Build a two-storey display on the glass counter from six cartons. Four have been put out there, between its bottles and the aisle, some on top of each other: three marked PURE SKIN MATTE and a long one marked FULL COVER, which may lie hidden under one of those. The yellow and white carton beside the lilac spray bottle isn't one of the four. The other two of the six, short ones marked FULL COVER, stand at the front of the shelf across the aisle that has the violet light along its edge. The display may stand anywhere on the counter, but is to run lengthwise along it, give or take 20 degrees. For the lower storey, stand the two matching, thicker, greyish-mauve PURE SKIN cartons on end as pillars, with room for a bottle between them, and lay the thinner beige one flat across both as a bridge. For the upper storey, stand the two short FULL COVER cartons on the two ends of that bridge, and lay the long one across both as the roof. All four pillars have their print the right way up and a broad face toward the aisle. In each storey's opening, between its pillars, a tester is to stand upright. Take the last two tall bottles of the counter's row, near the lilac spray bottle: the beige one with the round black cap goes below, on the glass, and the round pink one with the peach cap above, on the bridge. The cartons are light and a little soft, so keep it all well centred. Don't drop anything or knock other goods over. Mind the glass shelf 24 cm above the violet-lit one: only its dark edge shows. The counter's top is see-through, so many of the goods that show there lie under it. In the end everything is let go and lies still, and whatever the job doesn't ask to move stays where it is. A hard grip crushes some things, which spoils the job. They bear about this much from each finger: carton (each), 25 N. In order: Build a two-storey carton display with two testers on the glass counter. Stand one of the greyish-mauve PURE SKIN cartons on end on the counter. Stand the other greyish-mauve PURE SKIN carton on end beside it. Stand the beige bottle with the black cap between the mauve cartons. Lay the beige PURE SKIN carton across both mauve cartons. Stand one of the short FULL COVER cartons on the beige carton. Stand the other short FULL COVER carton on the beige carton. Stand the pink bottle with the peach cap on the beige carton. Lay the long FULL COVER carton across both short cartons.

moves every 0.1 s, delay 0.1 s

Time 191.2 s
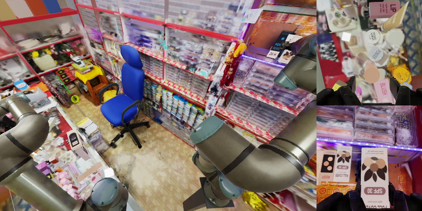C547 R656567414542537583410505543046 L260697363500600500420500440062

R360528528497461501500
R375525523498466501500
R371523506499465501500
R354525490501460502500
R371521489501465502500
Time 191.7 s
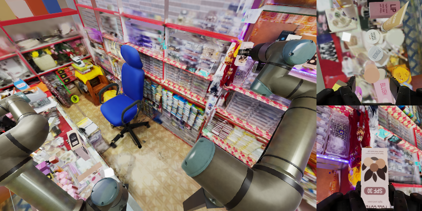C547 R590579419484539591402503482046 L260697363500600500420500440062

R382518474502467503500
R380517460502466503500
R395515463502470502500
R415510459503474503500
R423510456503476504500
